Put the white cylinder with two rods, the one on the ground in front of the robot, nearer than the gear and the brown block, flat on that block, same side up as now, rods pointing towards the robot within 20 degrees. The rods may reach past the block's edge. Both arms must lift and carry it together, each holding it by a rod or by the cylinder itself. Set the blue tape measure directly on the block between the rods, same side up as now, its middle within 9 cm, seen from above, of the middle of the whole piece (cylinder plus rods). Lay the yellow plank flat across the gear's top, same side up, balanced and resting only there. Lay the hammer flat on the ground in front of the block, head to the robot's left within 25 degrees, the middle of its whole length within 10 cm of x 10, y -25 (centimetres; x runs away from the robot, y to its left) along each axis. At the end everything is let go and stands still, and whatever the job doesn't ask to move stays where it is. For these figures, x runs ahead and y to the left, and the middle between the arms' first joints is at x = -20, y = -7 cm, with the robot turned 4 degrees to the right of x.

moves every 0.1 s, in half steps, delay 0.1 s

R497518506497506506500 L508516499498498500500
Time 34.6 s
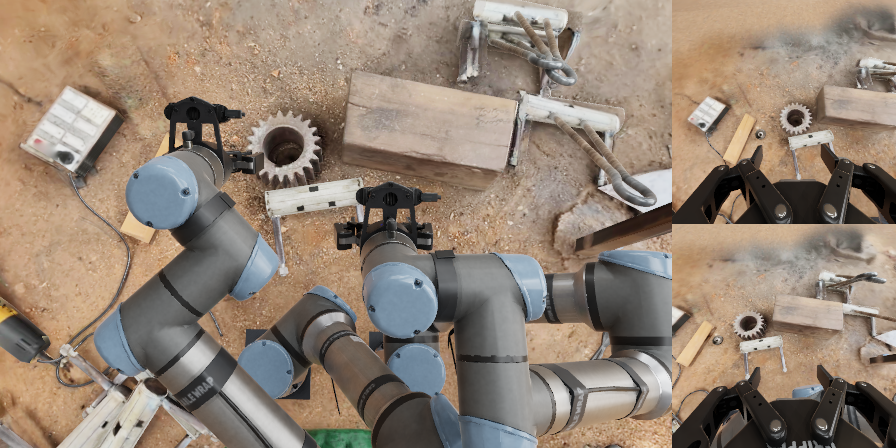C577 R526696294501588548600499499088 L459694323499587549600502498088

R494536515493514513500 L516530498494498501500
R489570527484526524500 L530558499488494501500
R484598538479536532500 L542580498484492502500
R479628552472548543500 L554612496478490502500
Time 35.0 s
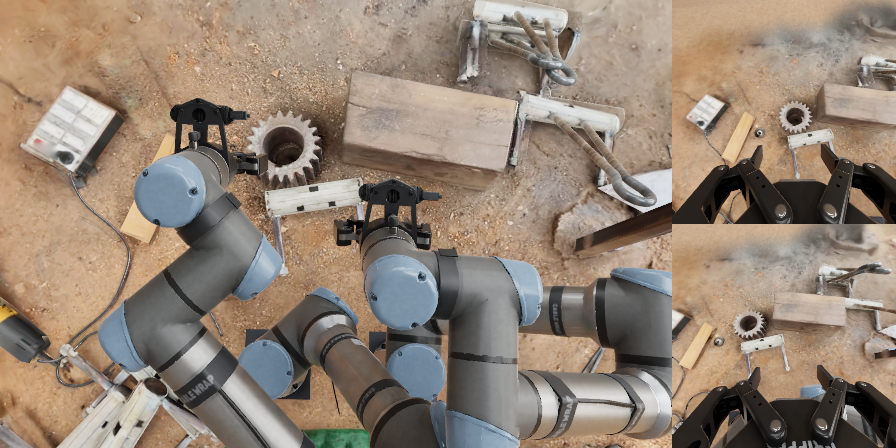C577 R525700295499589545600504493088 L461697323498588547600503499088

R477650565467556552500 L564636493474488503500
R478664573464564560500 L565656491470486503500
R478672579462568562500 L565670487468486503500
R483676582463570564500 L556678482468486503500
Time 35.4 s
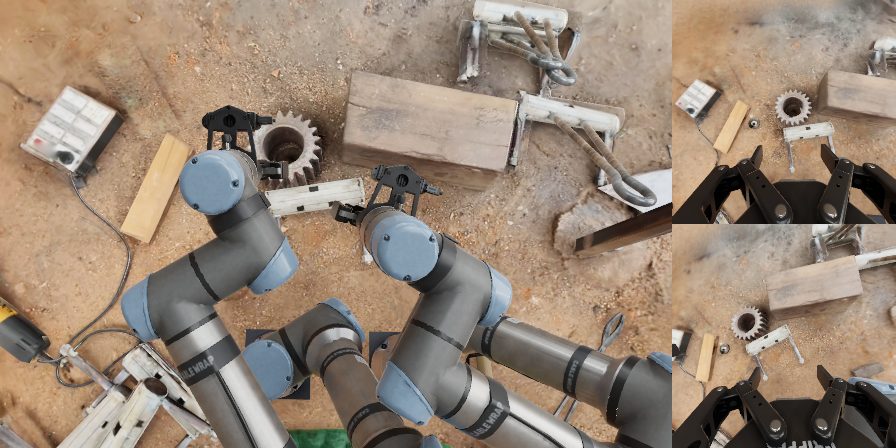C577 R522717302490594534593521470088 L468713322496593537600503503088

R485676582463570566500 L548684479468486503500
R489676584461570567500 L529686473468486503500
R493674583461570567500 L513688468468484503500
R497672585461570567500 L498688466470486505500
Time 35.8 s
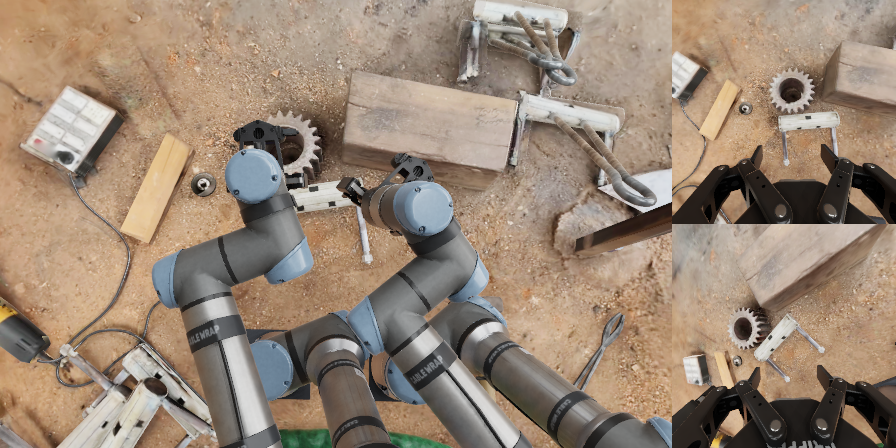C577 R519738312473593524572536440088 L474734320493597524599505509088

R499672585461572565500 L486688465472486505500
R493676585462568562500 L480688468474488503500
R483680584464564558500 L477688470478490502500
R468672574471550547500 L478674478482492502500
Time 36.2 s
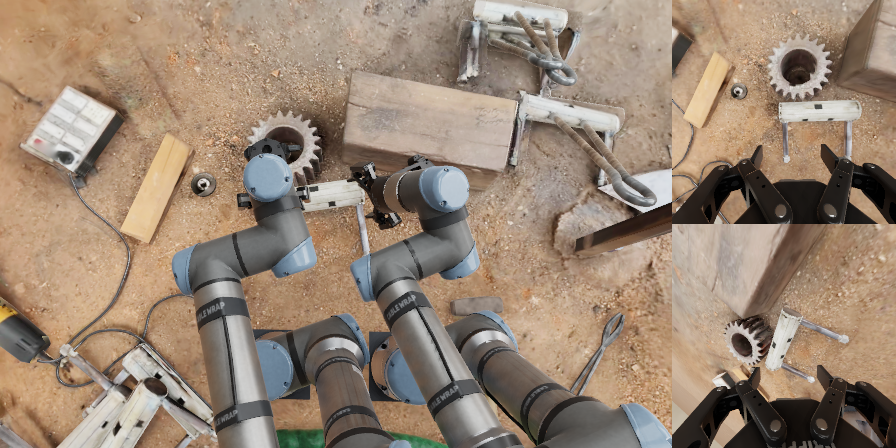C577 R518759323455587520540540417088 L473757316490599512599508513088

R456664563476540537500 L478662484488494501500
R453638545484526524500 L483634490492496501500
R451614533490516515500 L487610493
R464578520495508509500 L491576495
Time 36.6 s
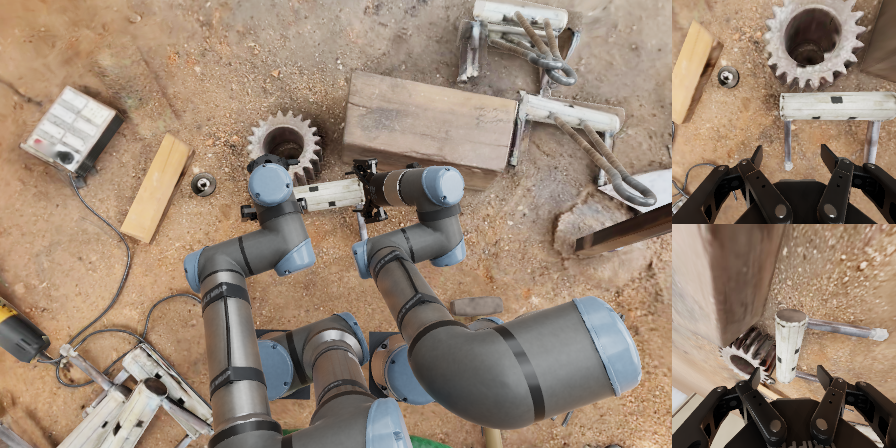C577 R513778331444581521518536408088 L470776314489599506598510516088

R475548511496504504500 L494548497
R485526506 L496526498
R492512503 L498512500
R496506500 L500506500
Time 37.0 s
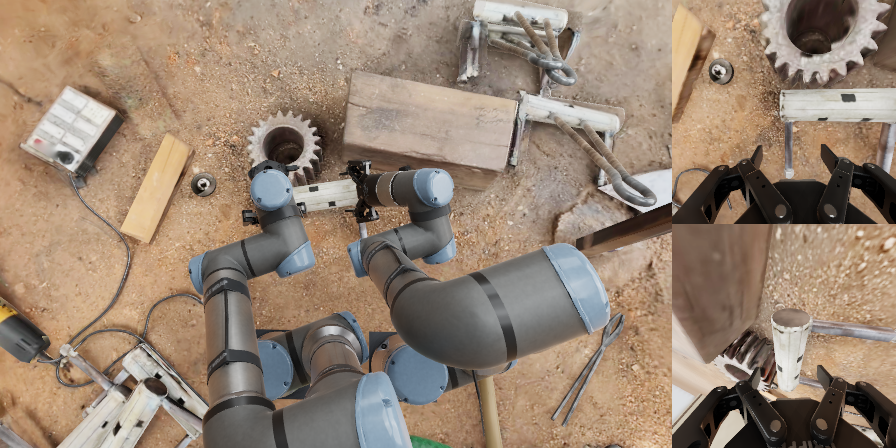C577 R510785333443579521514534407088 L469784314489599505598510516088

hold
hold
hold
hold
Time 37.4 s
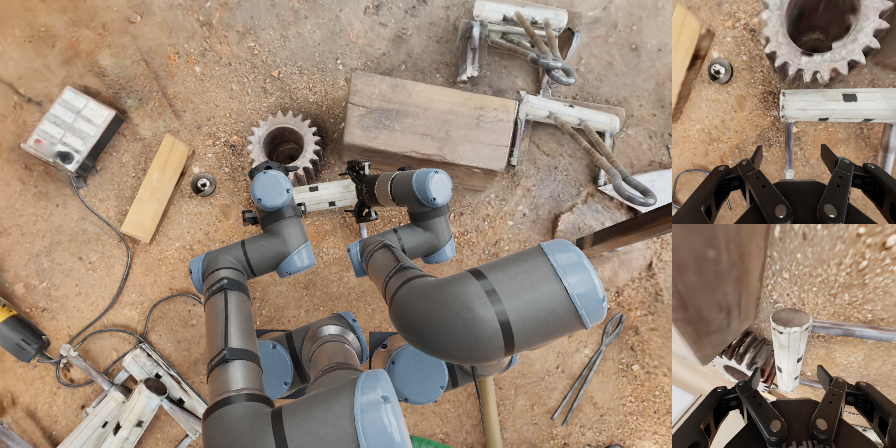C577 R510786333443579520514534407088 L469784314489599505598510516088

hold
R494520503498500500500 L498520500500500500487
R488542503496500500500 L496542500500502500487
R473568509 L492576501500502500465
R459588512494500501500 L488602503500502500465
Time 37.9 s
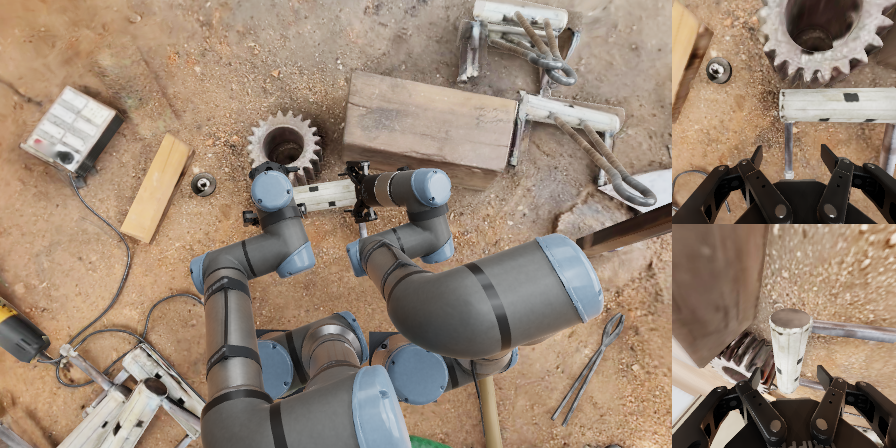C577 R509788333443579520514533407088 L469786314489599505598510516083

R453588513 L488606503500502500463
R451582515 L490600503500500500468
R457570513 L492586501500500500473
R461560512 L492572501500500500484
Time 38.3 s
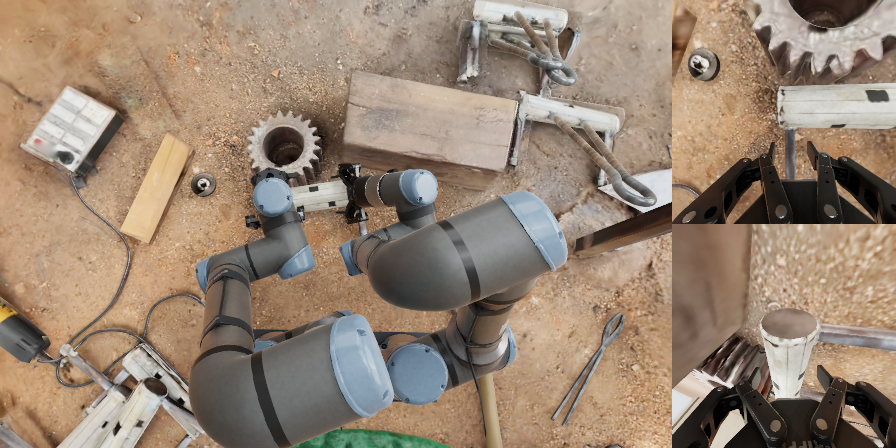C577 R504798335442580518514532406088 L468798314489599505598510515049

R471544509500500500491 L494554501500500500481
R481532506500500500491 L496538500500500500484
R488518503500500500487 L498522500500500500462
R494510501500500498487 L498512500500500500464
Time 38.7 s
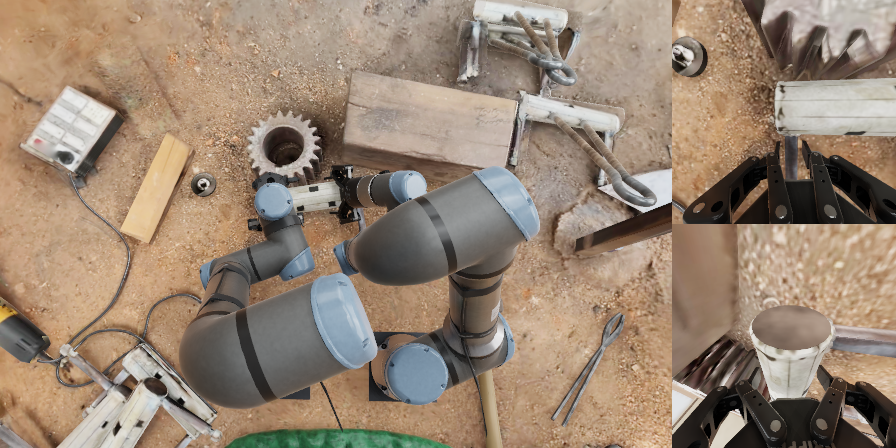C577 R500804336442580518514531406085 L467805314489599505598510515033

R496502500500500498468 L498502500500500500470
R498496500500500498471 L498496500500500500474
R500492500500500500474 L500492500500500498480
R502488498500500500476 L500488498500500498479
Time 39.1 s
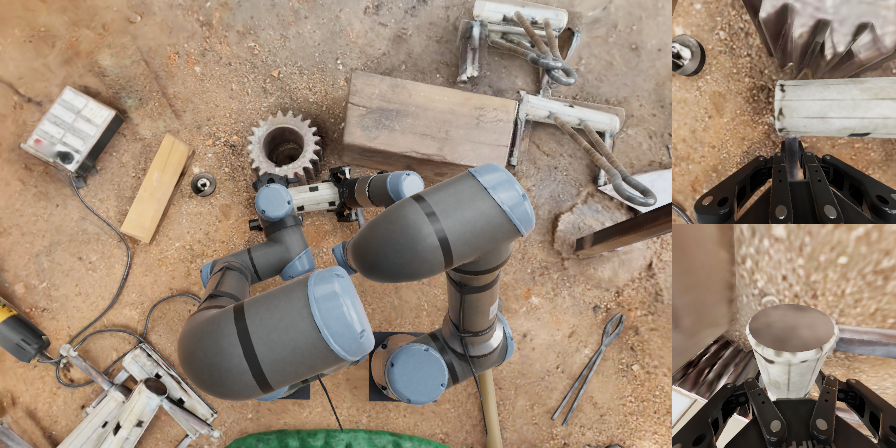C577 R499805336443580518514531406073 L467806314489599505598510515021

R503484494500500500479 L500486498500500500479
R503480492500500500479 L500482498
R503476492502500500479 L500480498
R503476492 L500478498
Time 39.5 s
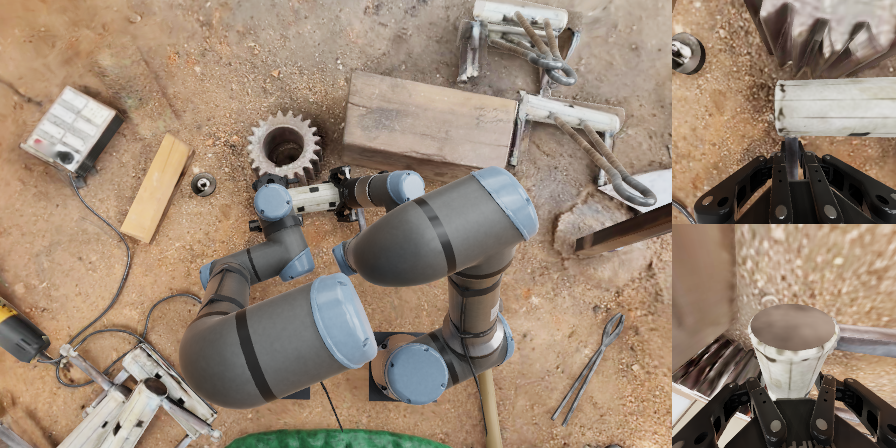C577 R499804335443580517514531406071 L467805314490599504598510515021

R501468490 L498470496
R501460490 L497462494
R501450488 L499450492
R501440486 L499440490
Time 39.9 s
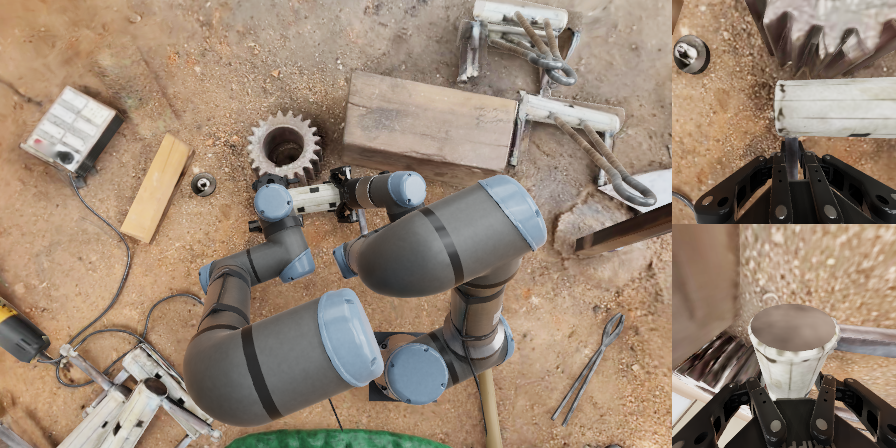C577 R500800334443580518514531406071 L468802313489599504598510515021

R501450490 L499450494
R501464492 L498464496
R500478496 L498476500
R500488496 L498486502
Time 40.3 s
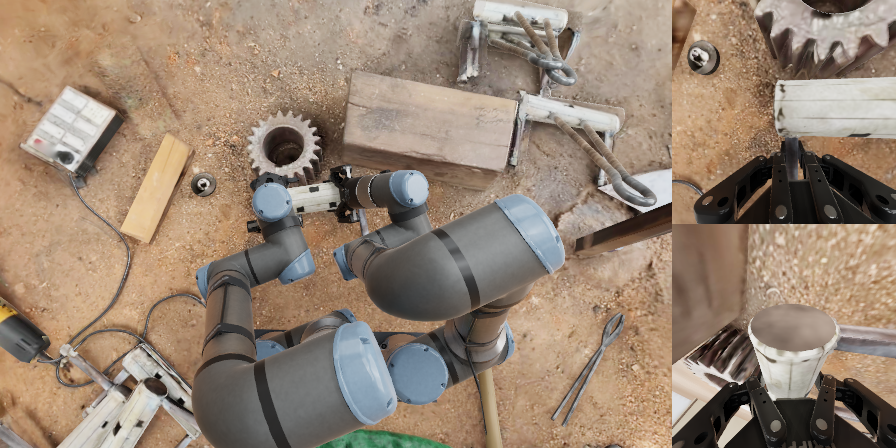C577 R500795333443580518514531406071 L468797311489599504598510515021

R500492498 L496492502
R500494498 L496494504
R500496500 L496496504
L498496504
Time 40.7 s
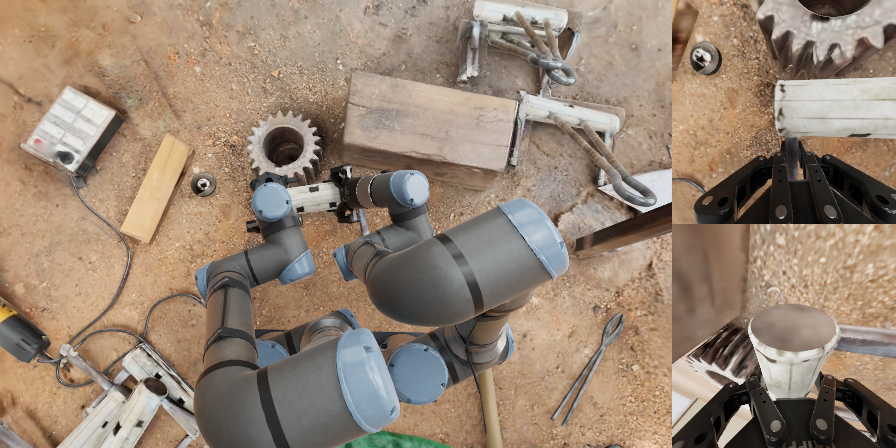C577 R500794333443580518514531406071 L468796311489599504598510515021

L498498502
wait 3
R501480494 L500478498
R501460488 L499460492
R504420477500502502490 L500420482500502500490
R505386469 L501386474
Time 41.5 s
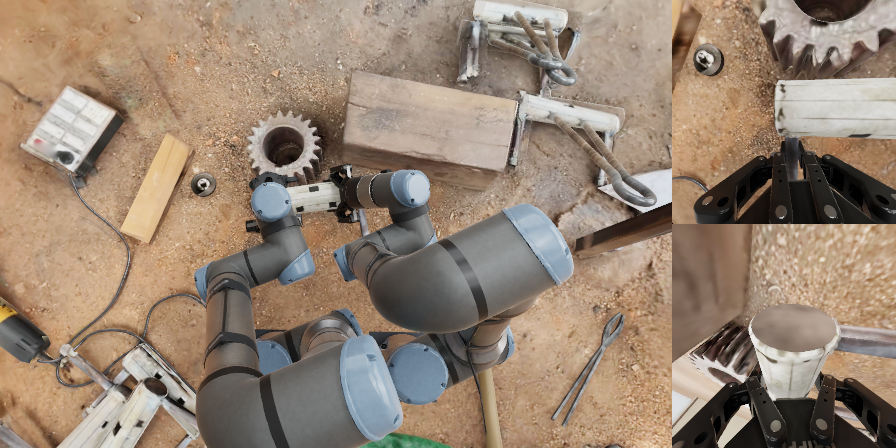C577 R500791332443580518514531406071 L468794311489599505598510515021

R517350474500504500490 L514348480500504500490
R530324481500506500490 L527322487500506500490
R560330518500508500490 L555326528500508500490
R588342555500510500490 L581338566502510500490
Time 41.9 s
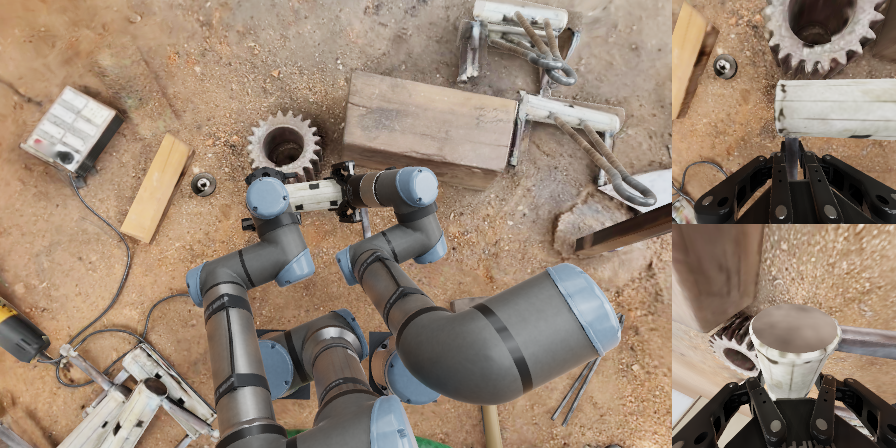C577 R502775330443580519513531406071 L469777309489599504599510514021

R613384597500512500490 L604382610502512500490
R628420629500514500490 L622422644500512500490
R639454650500514500490 L630456667500514500490
R644476664500514500490 L636480681500514500490
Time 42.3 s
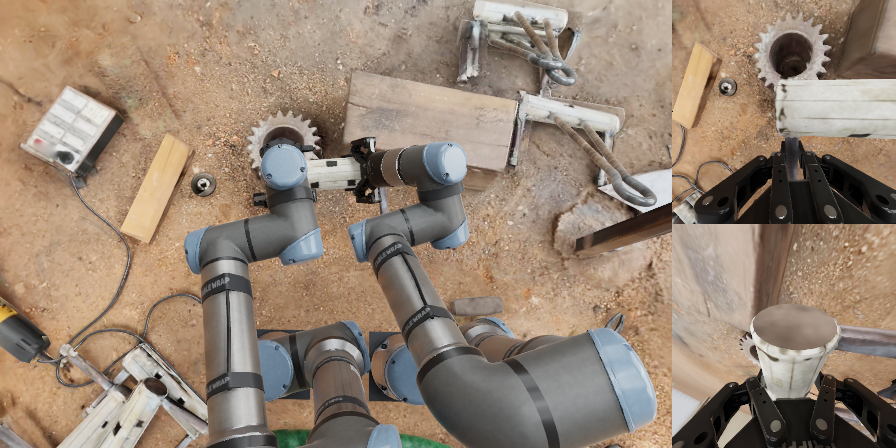C577 R513760339444580522508531405071 L480761320490599506599510509021

R647490669500514500490 L639494686500514500490
R647496673500514500490 L641500690500514500490
R647500675500514500490 L641504692500514500490
R647500675500514500490 L641506692500514500490
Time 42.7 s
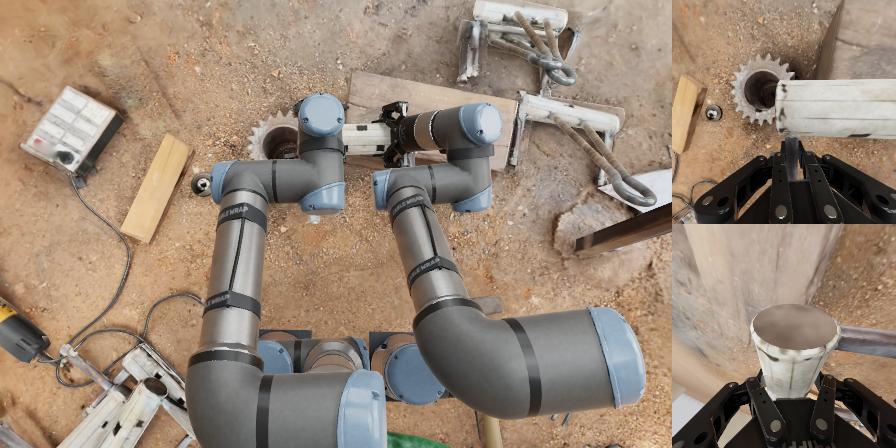C577 R530758359446580525503531405071 L495759342490599506599510503021

R647502673500514500490 L641508690500514500490
R645504672500514500490 L639508688500514500490
R627522651500512502490 L622526666500512500490
R611538631500510502490 L606544644500510500490
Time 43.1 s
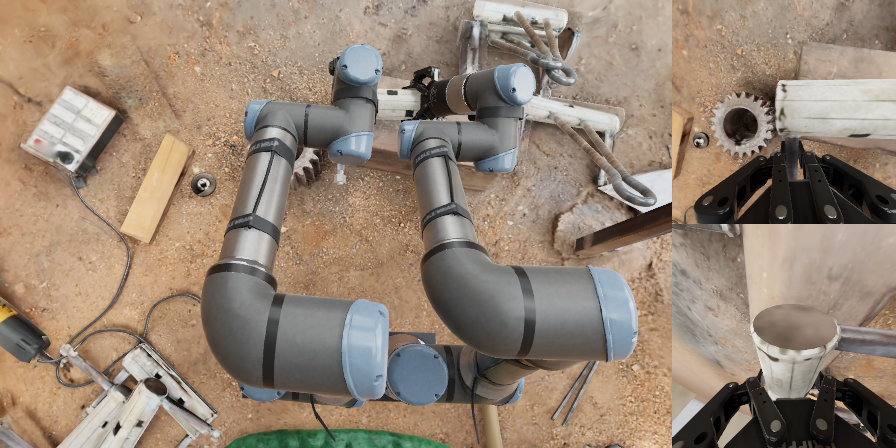C577 R548758380447580528497531405071 L512759365490599507599510497021

R578550592500506502490 L575554601500506500490
R553554561 L551560565
R530550535 L530554537
R516542520 L516548520
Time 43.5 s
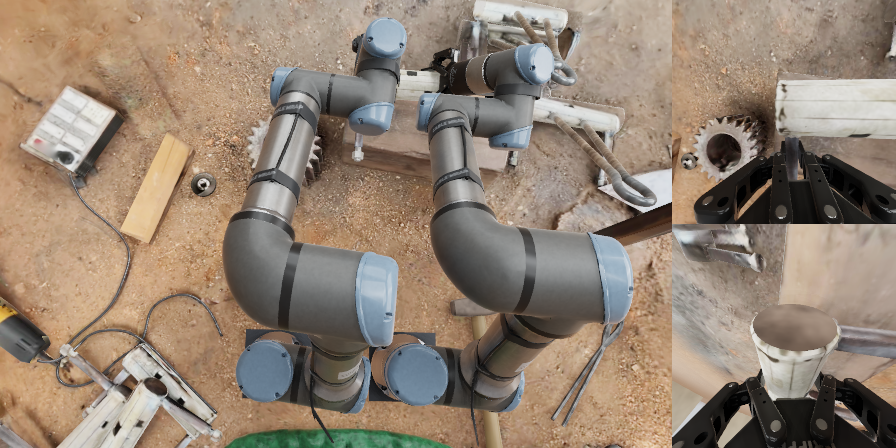C577 R558763392448580529494531405071 L522764378491599507599510494021

R507530511 L507534509
R505518506 L503524506
R502510504 L502516502
R502506502 L500510500
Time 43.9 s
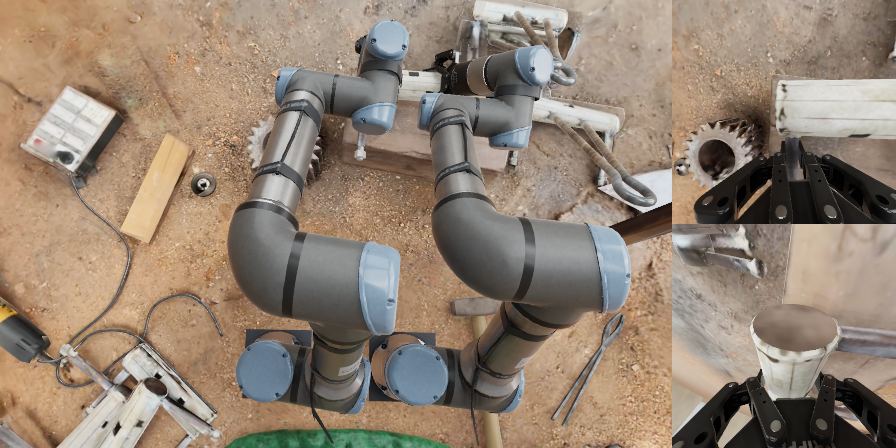C577 R560767394448580530494531405071 L523768380491599507599510494021

R500504502 L500508500
L500508500
L500506500
L500506500
L500504500
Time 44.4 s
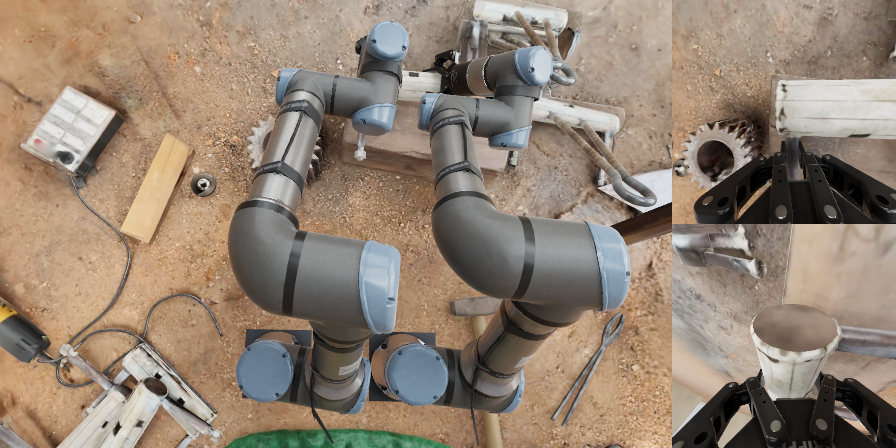C577 R560768394448580530494531405071 L523769380491599507599510494021

hold
hold
hold
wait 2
R500498500500502500517 L500498498498500500529
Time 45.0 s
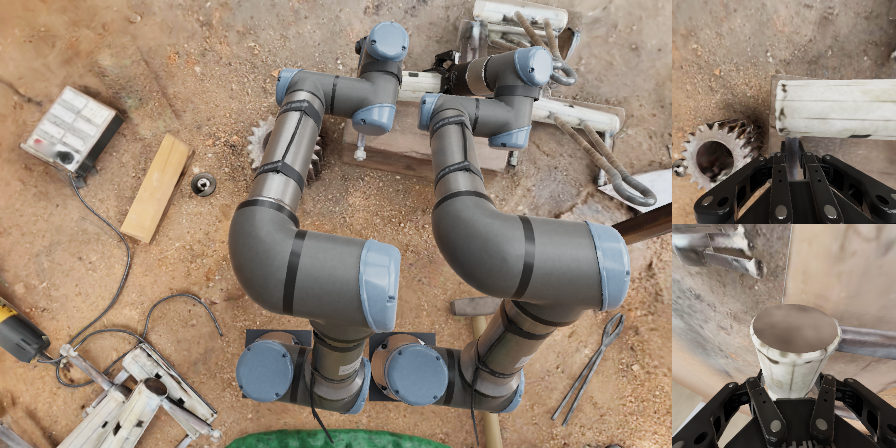C577 R560768394447580530494531405071 L523769380491599507599510494021

R502498500500502500517 L502498498498500500529
R502496500500502500517 L502498498500500500529
R502496500500500498517 L502498500500500500529
R510484495500500498515 L502488500500500500526
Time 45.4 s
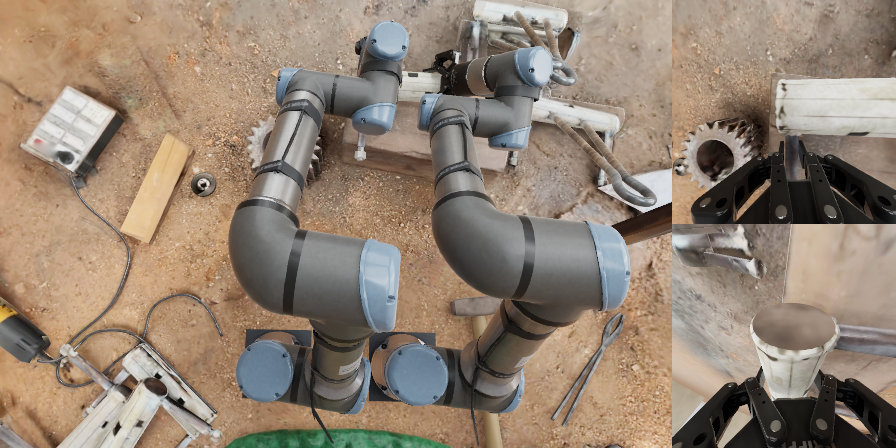C577 R560767394447579530493531405080 L523769380490599506599510494033

R519478488 L502476500500500500510
R535452474 L504456500
R550428462 L506436497
R554414422498504504500 L499412494502502500508
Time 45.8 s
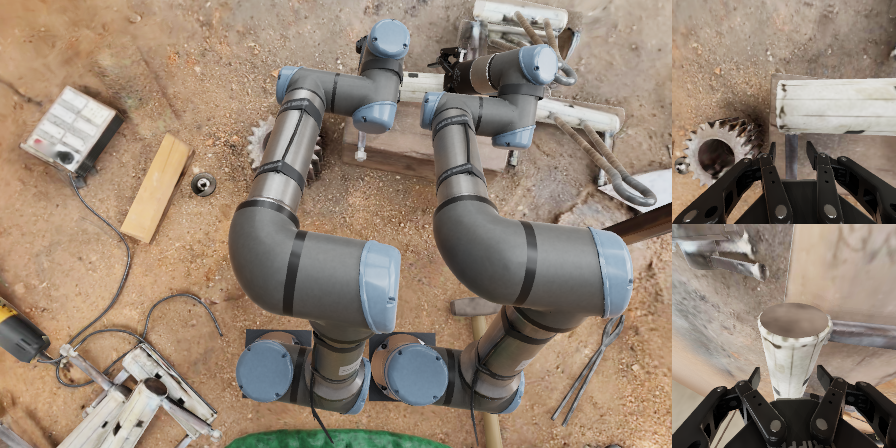C577 R562764393448580530493532405088 L524768380490599506599510494051

R554406386497510508500 L491394489502502500508
R544418346495516513500 L452410481502504498509
R533434319496520515500 L417432473500506498509
R531448302494522517500 L384464468500508498500
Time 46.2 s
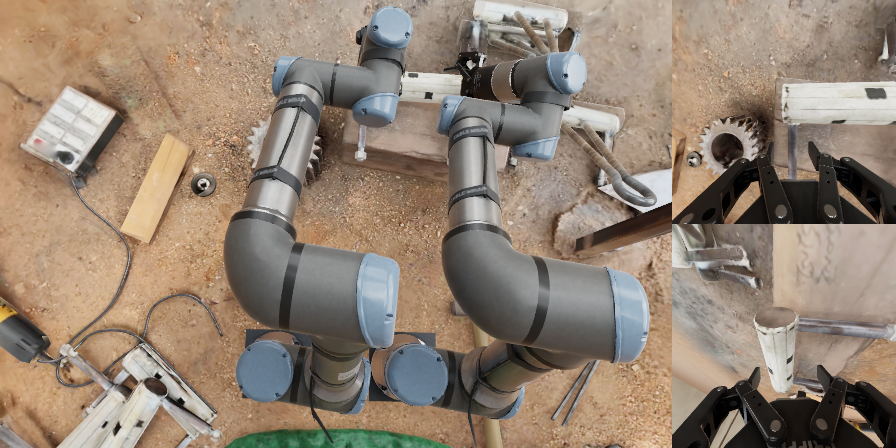C577 R568752381447579532489531406088 L522757379490599506599510493058

R530460294494524519500 L365494462498508496500
R538472289494526521500 L355512459498508496500
R546478288494528521500 L349522460498508496500
R558488291494528521500 L347526460498508496500
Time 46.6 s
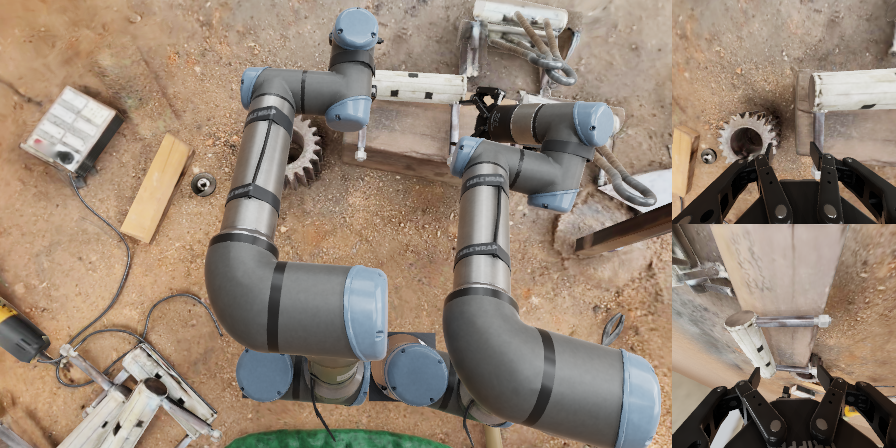C577 R572746358445575536478528407088 L507755375492599506599509490060

R568494294492528521500 L347528460498510498500
R583502300492528521500 L347528460498510498500
R594510305492528521500 L347530460498510498500
R607518316494528521500 L347530460498510498500
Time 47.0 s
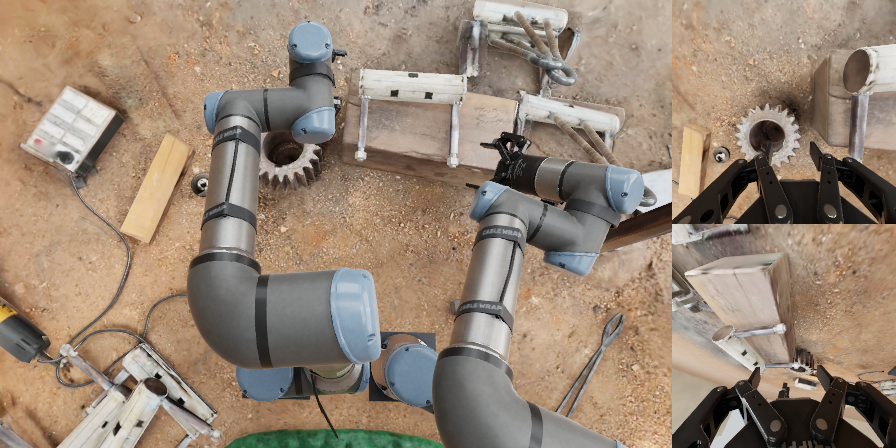C577 R581744333443571541464523410088 L488758370493600505599508486060

R618524322494526521500 L345530460498510496500
R629532333494526521494 L345530460498508496505
R640540342494526521494 L345530460498508496505
R649546353496524521493 L345530460500508496507
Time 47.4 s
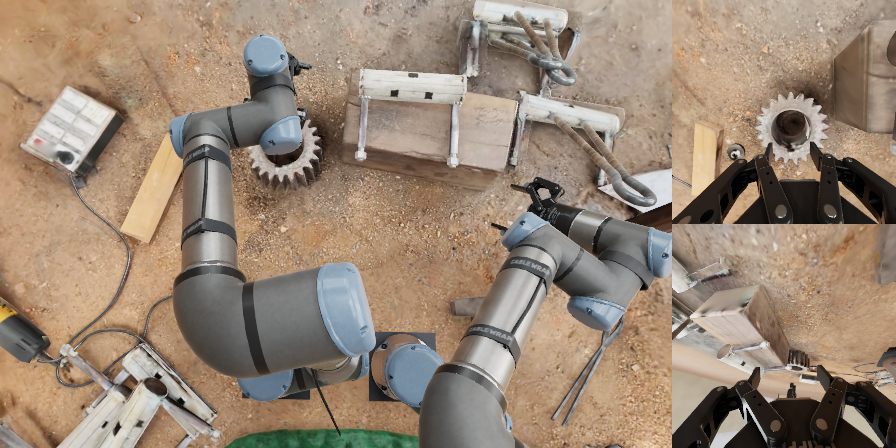C577 R595747312442568546453518414088 L470762365494600503598506482060

R658550362496524521490 L345530460500510498507
R665556372496524519495 L345530458500510498506
R672558381496522519500 L345530458498510498500
R678562393496522517500 L345530458498510498506
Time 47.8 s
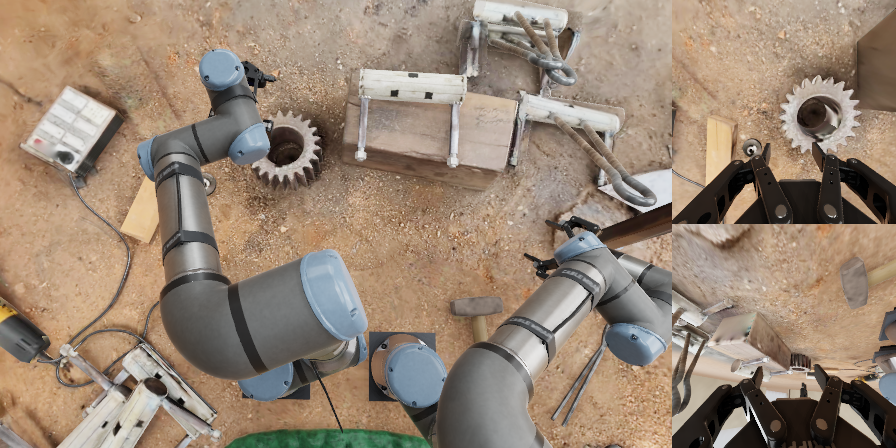C577 R614752295442564551443512419080 L451766360496600503598505478067

R682564400496520517500 L345530460498510498505
R688568414496518517500 L347532460498510496506
R693570425498516514500 L347534460498508496506
R697572441498514514500 L347534460498508496507
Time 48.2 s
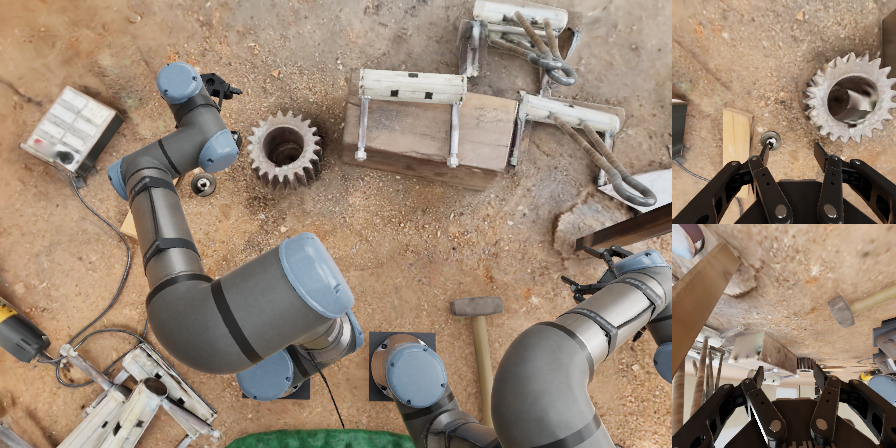C577 R636759284443561555435507424079 L433769356497600502597504474072

R700574454497514512500 L345534460498508496506
R702574470497512510500 L345532460498510498508
R701576484497510508500 L343532460498510498507
R701576503499508508500 L347542462498510498508
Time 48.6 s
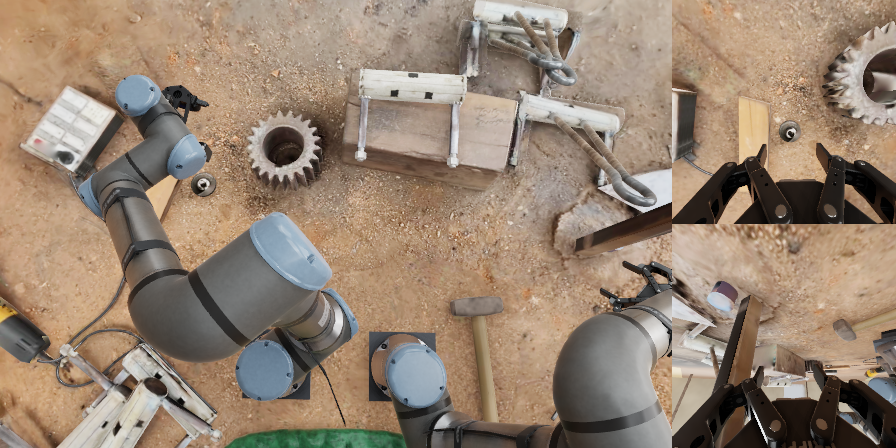C577 R661767278443559557431503428079 L414774351498600501596502471078

R701578517499506506500 L349552462498508498507
R689590538499504506500 L366572466498508498507
R677600558498504504500 L380588469498506498505
R625612577 L407596476
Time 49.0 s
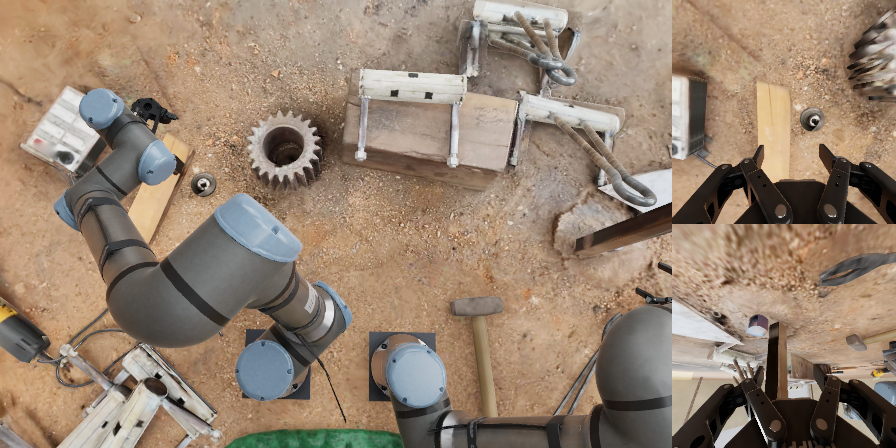C577 R685775280444558559428502430079 L397780346499600499595501467085

R578620592 L432600481
R530608589 L455588489
R497594581 L473578493
R486568556 L485556496
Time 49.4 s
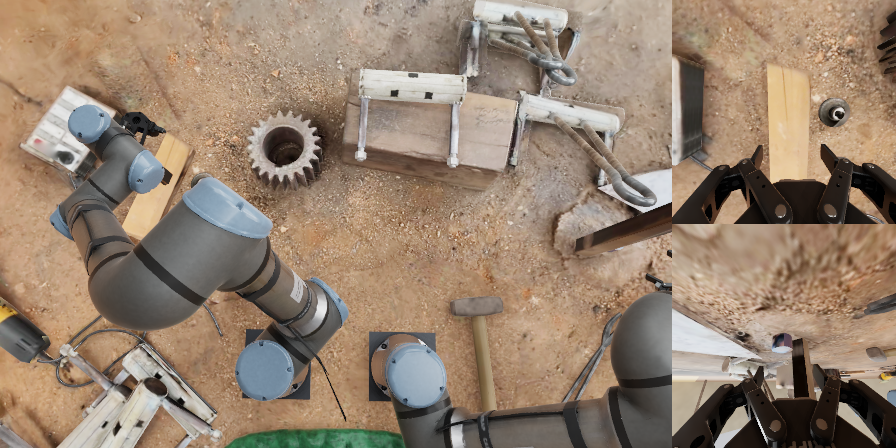C577 R697788290444558559428501431079 L388791344500600499594500466087

R482546536 L492536497
R486530520 L496520496
R489518509 L498510498
R492514505 L500506498
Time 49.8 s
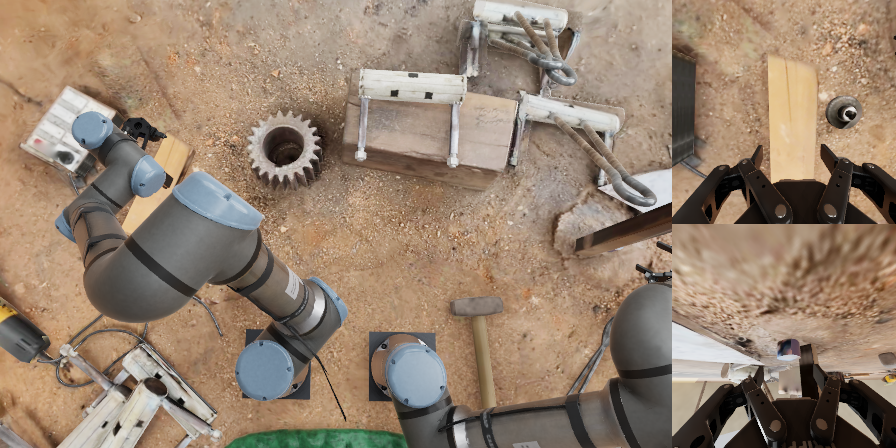C577 R696793295444558559428501431079 L386796344500600499594500466087

R494510501
R496508500
R496506498
R498504498 L500496500
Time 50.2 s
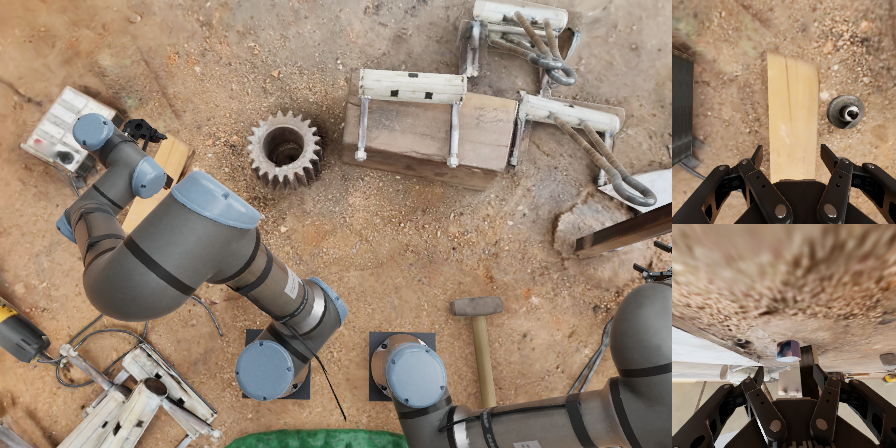C577 R695794295444558559428500431079 L386797343500600499594500466087

L500496500
L500496500
L500496502
L500496502
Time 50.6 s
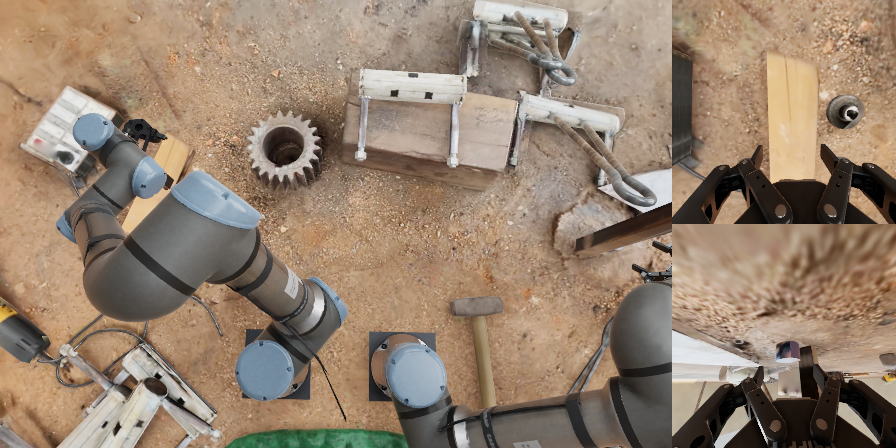C577 R695795295444558559428500431079 L386797343500600499594500466087

L498496502
hold
hold
hold
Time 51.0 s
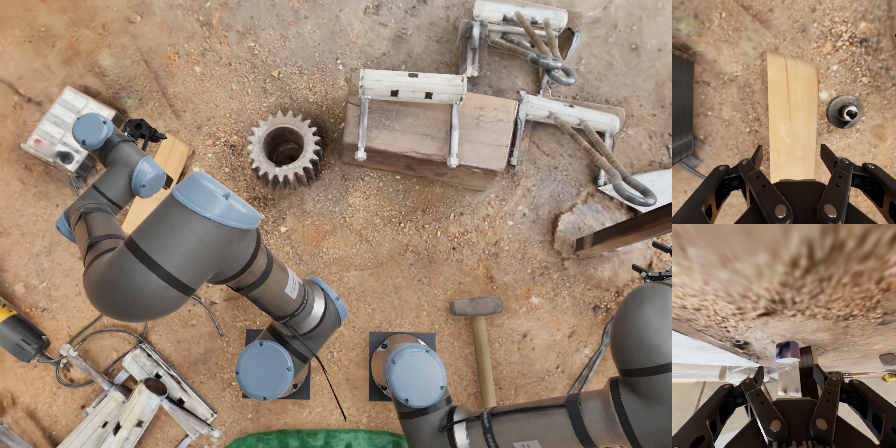C577 R695795295444558559428500431079 L386797343500600499594500466087

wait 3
R497502506500498500494 L502516500497502490500
R491508509500494500494 L504530502494502481500
R484516518500488500490 L506540501491502477500
R474524525500484502490 L504548500491502477500
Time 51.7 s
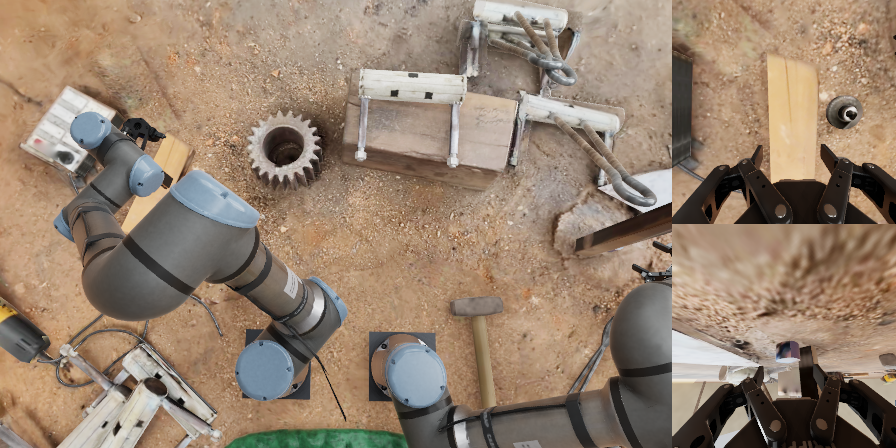C577 R695795296443558559428500430077 L386798344502600498594497466087

R467534532500484502494 L504542500494500483500
R461538534500488502500 L504536498497500488500
R461538534500492502500 L506526497497500494500
R461538532 L510518495
